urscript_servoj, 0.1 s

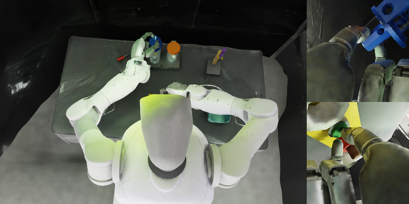R joints 76 -42 -23 95 -87 -12 1, 363 -6 43, -22 48 -85, -90 -43 -1, 7, tips -42 -86 194, -41 -99 193, -25 -78 96, -5 -81 91, 14 -87 81. L joints 55 -32 24 85 -78 -40 -28, 622 51 235, 63 -71 -31, 75 66 0, 18, tips -44 81 194, -44 108 194, -26 76 99, -5 79 94, 13 84 83. Camera -35 50 1285, 29 0 -96, 4 -100 1
servoj([1.3242, -0.7315, -0.4092, 1.6625, -1.5201, -0.2152, 0.0165]) # right
rq_move(236) # right
set_thumb([-0.042, -0.086, 0.194]) # right
set_index([-0.041, -0.099, 0.193]) # right
set_middle([-0.025, -0.078, 0.096]) # right
set_ring([-0.005, -0.081, 0.091]) # right
set_little([0.014, -0.087, 0.081]) # right
servoj([0.9574, -0.5623, 0.4117, 1.4753, -1.3582, -0.7058, -0.4835]) # left
rq_move(208) # left
set_thumb([-0.044, 0.081, 0.194]) # left
set_index([-0.044, 0.108, 0.194]) # left
set_middle([-0.026, 0.076, 0.099]) # left
set_ring([-0.005, 0.079, 0.094]) # left
set_little([0.013, 0.084, 0.083]) # left

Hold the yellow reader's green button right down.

rq_move(238) # right
set_thumb([-0.042, -0.085, 0.194]) # right
servoj([0.9424, -0.5491, 0.4096, 1.4503, -1.3537, -0.7122, -0.4577]) # left
rq_move(255) # left
